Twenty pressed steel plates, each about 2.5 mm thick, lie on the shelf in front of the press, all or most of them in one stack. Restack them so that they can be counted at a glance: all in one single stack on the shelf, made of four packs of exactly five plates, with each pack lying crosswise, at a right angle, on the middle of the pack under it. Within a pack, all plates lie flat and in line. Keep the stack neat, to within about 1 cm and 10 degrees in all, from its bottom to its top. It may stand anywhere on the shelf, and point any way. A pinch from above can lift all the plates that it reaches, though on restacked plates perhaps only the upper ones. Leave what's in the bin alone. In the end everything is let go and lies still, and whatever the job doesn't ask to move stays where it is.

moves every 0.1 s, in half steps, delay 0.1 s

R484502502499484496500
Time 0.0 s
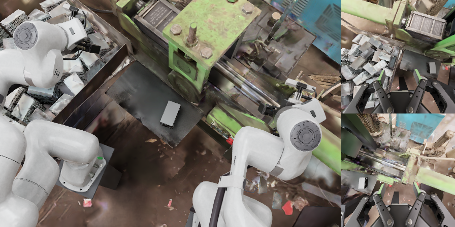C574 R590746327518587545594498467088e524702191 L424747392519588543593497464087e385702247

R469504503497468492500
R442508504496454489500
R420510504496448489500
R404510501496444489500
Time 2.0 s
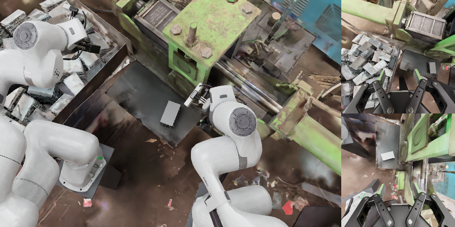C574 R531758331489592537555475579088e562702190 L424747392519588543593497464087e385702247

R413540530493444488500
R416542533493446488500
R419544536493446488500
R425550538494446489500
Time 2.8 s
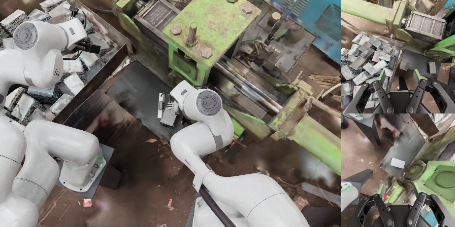C574 R509775338484596524501476597088e566684216 L424747392519588543593497464087e385702247

R447568547493446488500
R451572548494446485500
R453574547494444485500
R457576546495444487500
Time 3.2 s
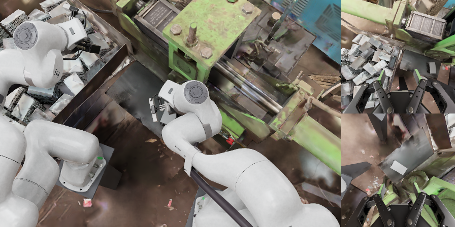C574 R502786342485598516473480594088e561678233 L424747392519588543593497464087e385702247

R461578544495444487500
R466582542495446487500
R472584540496446489500
R481586535494446489500
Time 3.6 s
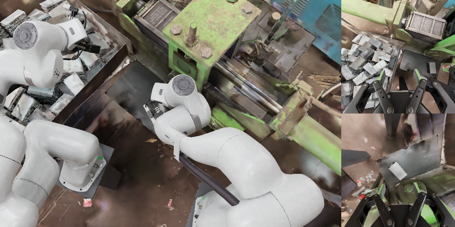C574 R498800347490599509443486581088e551675250 L424747392519588543593497464087e385702247

R492588531494446489500
R499586526494450489500
R502576523495456491500
R499562520497462492500
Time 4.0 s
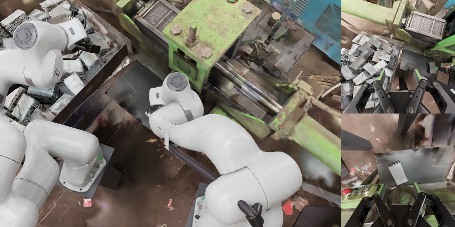C574 R498812349494600504424493565088e543676261 L424747392519588543593497464087e385702247

R495550517498466494500
R493540515499470496500
R491532512497474499500
R491524512497478499500
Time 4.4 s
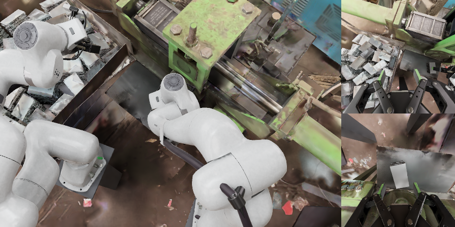C574 R500820350498600501414498551088e536678268 L424747392519588543593497464087e385702247

R489518510498482501500
R489516510500484500500
R488516509500486500500
R486518507500486500500
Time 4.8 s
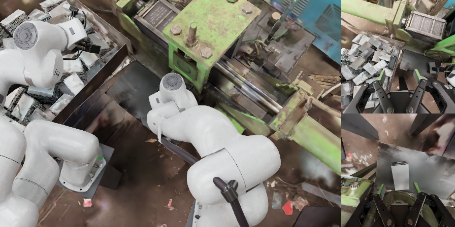C574 R500823350500600500410500543088e534679271 L424747392519588543593497464087e385702247

R486518507500488500500
R486514507501492502500
R486508507
R486504507
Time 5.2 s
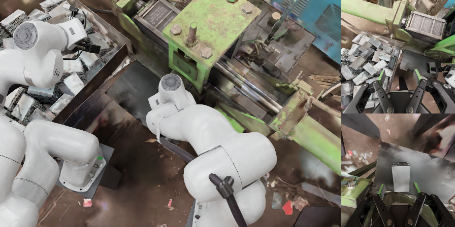C574 R500826350501600499408502539088e532680272 L424747392519588543593497464087e385702247

R486500507
R486498507
R488498507
R489500506
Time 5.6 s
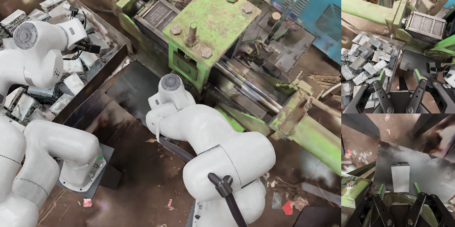C574 R500826350501600500407501538088e532680273 L424747392519588543593497464087e385702247

R493502505
hold
hold
hold
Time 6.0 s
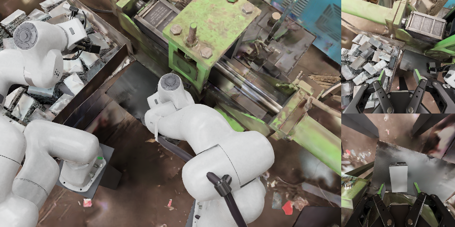C574 R498826351500600500407500537088e531680273 L424747392519588543593497464087e385702247

hold
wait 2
R501518497
R501536497
R503548497
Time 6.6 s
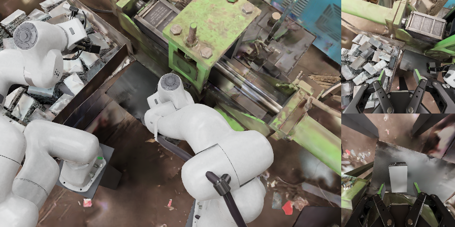C574 R498827351499600500407499538088e530681274 L424747392519588543593497464087e385702247

R505544496
R505540496
R504532499
R502526499
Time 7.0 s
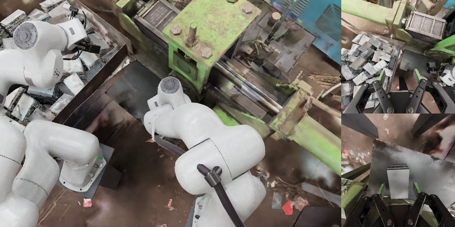C574 R498833351500600500407500538088e527683278 L424747392519588543593497464087e385702247

R503522501
R503520501
R503520501
R503520501
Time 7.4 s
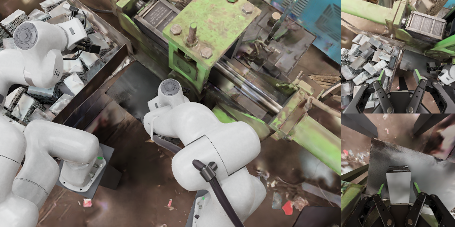C574 R498837350500600500407500538088e525684280 L424747392519588543593497464087e385702247

R501516502
R501512502
R501506504
hold
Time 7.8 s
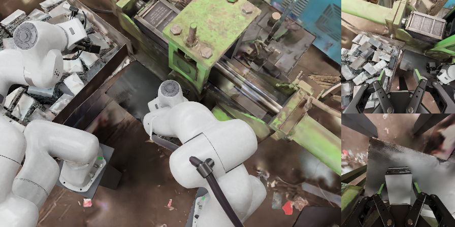C574 R498839350500600500407500538088e524686281 L424747392519588543593497464087e385702247

hold
hold
hold
hold
hold
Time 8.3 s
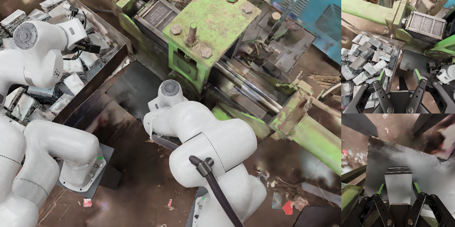C574 R498839351500600500407500538088e523686282 L424747392519588543593497464087e385702247

hold
hold
hold
R500500500500498500460
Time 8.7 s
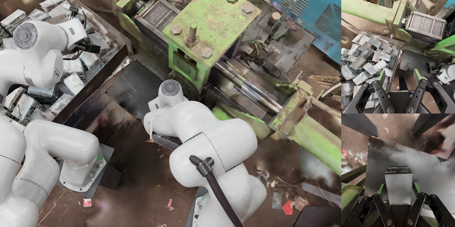C574 R499839351500600500407500538088e524686282 L424747392519588543593497464087e385702247

R500500500500498500460
R500500500500498500460
R500500500500500500460
R500500500500500500460
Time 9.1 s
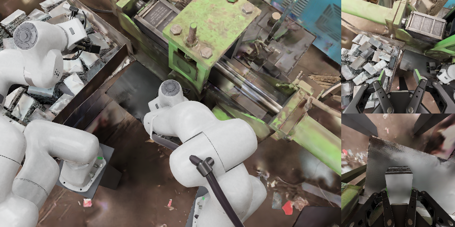C574 R499839351500600500407500537057e524686282 L424747392519588543593497464087e385702247

R500500500500500500460
R500494500500500500460
R500486500
R500478500
R500468500
R501464502
R501458502
R502456506
R503454509
R503454509
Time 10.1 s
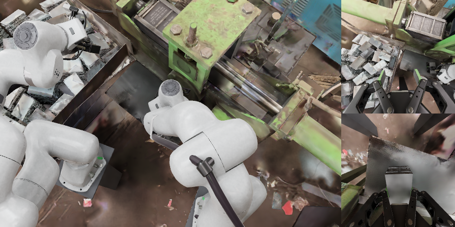C574 R499839351500600500407500537057e524686282 L424747392519588543593497464087e385702247

R503454509
R503456509
R503456509
R503456509
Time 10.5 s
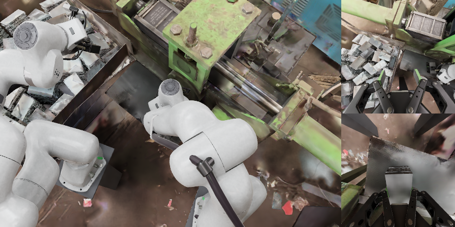C574 R499839351500600499407501537057e524686282 L424747392519588543593497464087e385702247

R500456511
R493460509
R486466507506500504490
R486478503
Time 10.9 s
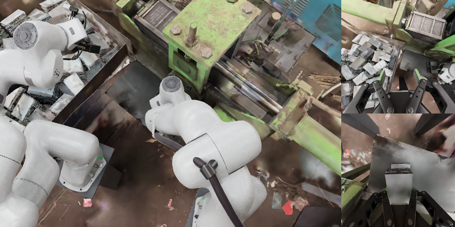C574 R500836352501600499407501537057e526684280 L424747392519588543593497464087e385702247

R492492496
R497504491
R498510490
R498510494
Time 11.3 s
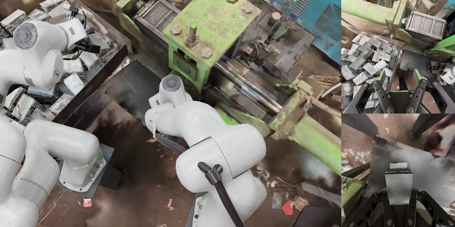C574 R499833352500600500407500537057e528683278 L424747392519588543593497464087e385702247

R496506501
R496502508
R495502510
R498502511
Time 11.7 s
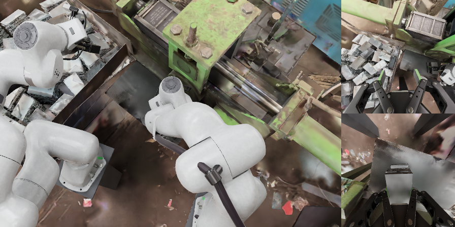C574 R499833351500600499407500536057e527683278 L424747392519588543593497464087e385702247

R497502510
R498504507
R500504504
R500504504
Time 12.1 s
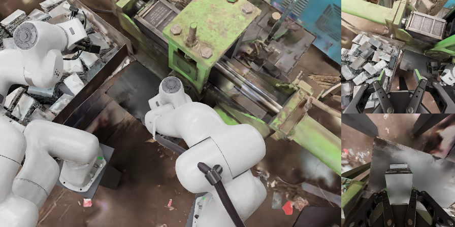C574 R499833351500600500407500536057e527683278 L424747392519588543593497464087e385702247

R500504504
R500504504
R500504504
R500502504
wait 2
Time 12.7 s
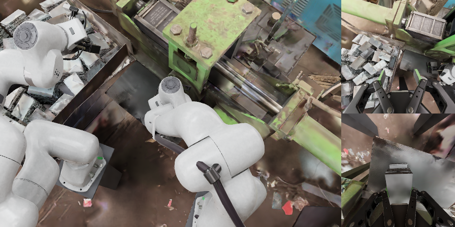C574 R499834352500600500407500536057e527683279 L424747392519588543593497464087e385702247

hold
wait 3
R502500495498510501490
R502502493498518501490
R501504491498524501490
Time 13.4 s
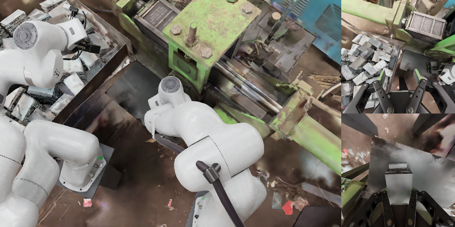C574 R499834352500600500408500539057e527684279 L424747392519588543593497464087e385702247

R500506489498526501490
R500506489498566501490
R500506489498604501490
R500504489498634501490
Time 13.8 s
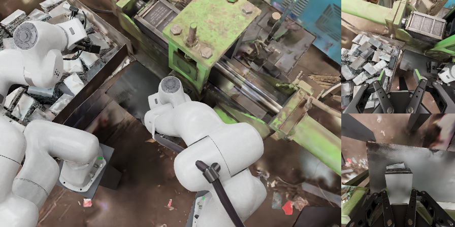C574 R499834352500600500419500559057e526684279 L424747392519588543593497464087e385702247

R498502490498646501490
R498502490498650501490
R498500490499654503490
R498506490497620503490
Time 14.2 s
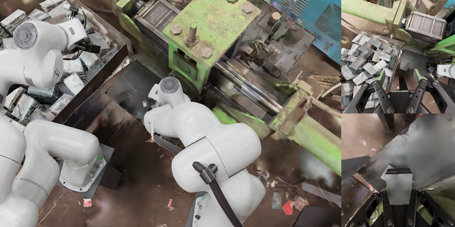C574 R499835352501600501481499598057e525684279 L424747392519588543593497464087e385702247

R500510489497586503490
R500514489497560503490
R501516491496550501490
R500512494498532501490
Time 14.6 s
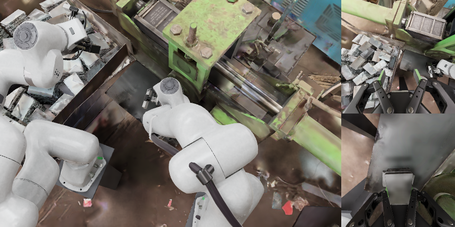C574 R499836351501600501527499596057e523684278 L424747392519588543593497464087e385702247

R499506496499520503490
R497502499499510503490
R498498501499506503490
R497498503
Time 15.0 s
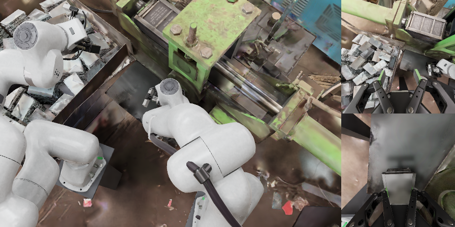C574 R499837350501600500536500593057e522685279 L424747392519588543593497464087e385702247

hold
hold
hold
hold
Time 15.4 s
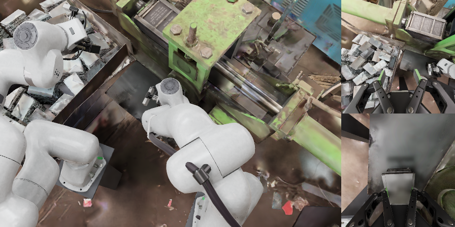C574 R499837351500600500539500592057e522685279 L424747392519588543593497464087e385702247

hold
hold
hold
hold
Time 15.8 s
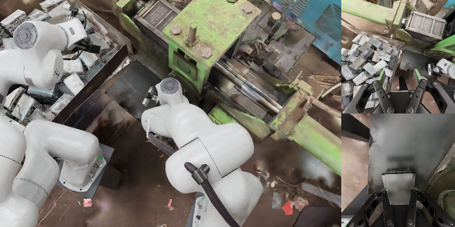C574 R499837351500600500538500593057e521685279 L424747392519588543593497464087e385702247

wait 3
R501506497
R501510497
R499516498
R499520498
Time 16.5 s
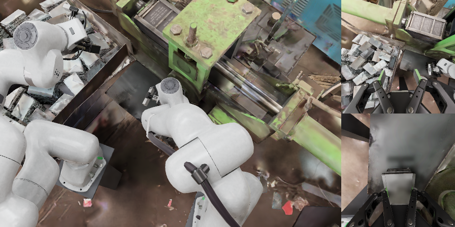C574 R499837351500600499538501593057e521685279 L424747392519588543593497464087e385702247

R498518501
R497512503
R498508505
R498506505
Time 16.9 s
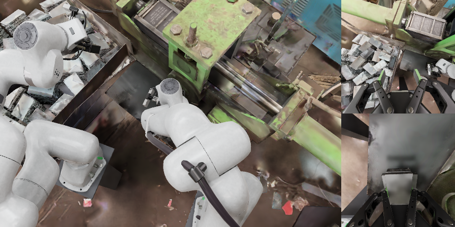C574 R499839350501600498538502593057e520686280 L424747392519588543593497464087e385702247

R500506504
R500506504
R500506504
R500504504
R501504502
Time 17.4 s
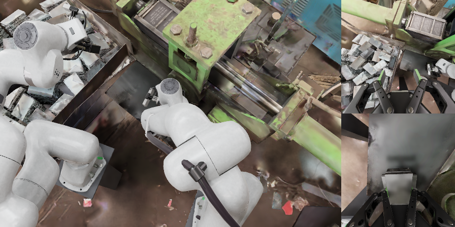C574 R499839351500600499538501593057e520686280 L424747392519588543593497464087e385702247

R502504499
R503504497
R503504497
R503504497
R503504497502500499532
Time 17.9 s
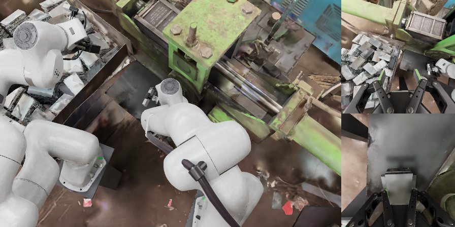C574 R498839351500600499538501593057e520686280 L424747392519588543593497464087e385702247

R503504497502500499532
R503504497500500500532
R505506492497500499525
R510504481495500498512
